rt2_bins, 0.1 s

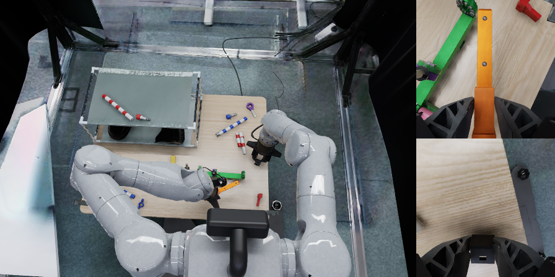R 415 -145 20, -23 9 -97, -35 -94 0, 24. L 246 42 103, 13 -26 -96, -89 -46 0, 20. Camera -23 53 1304, 38 2 -92, 5 -100 0

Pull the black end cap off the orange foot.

0 128 128 127 128 128 128 220 128 128 128 128 128 128 233
